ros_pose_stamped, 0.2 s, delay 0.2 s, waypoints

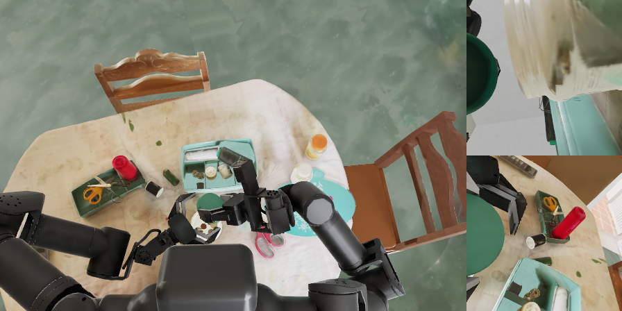R 275 18 158, 19 77 -61, 57 -59 -57, 84. L 273 17 148, 62 -78 -9, 78 60 17, 107. Camera 54 -44 1171, 34 0 -94, 1 -100 0
right_pose: {position: {x: 0.2750, y: 0.0180, z: 0.1576}, orientation: {x: -0.865, y: -0.237, z: -0.214, w: 0.387}}
right_gripper: {position: 0.0841}
left_pose: {position: {x: 0.2730, y: 0.0171, z: 0.1475}, orientation: {x: 0.378, y: 0.633, z: -0.243, w: 0.631}}
left_gripper: {position: 0.1066}

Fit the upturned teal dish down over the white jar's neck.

right_pose: {position: {x: 0.2754, y: 0.0184, z: 0.1578}, orientation: {x: -0.866, y: -0.239, z: -0.213, w: 0.385}}
right_gripper: {position: 0.0736}
left_pose: {position: {x: 0.2558, y: 0.0376, z: 0.1490}, orientation: {x: 0.379, y: 0.633, z: -0.238, w: 0.631}}
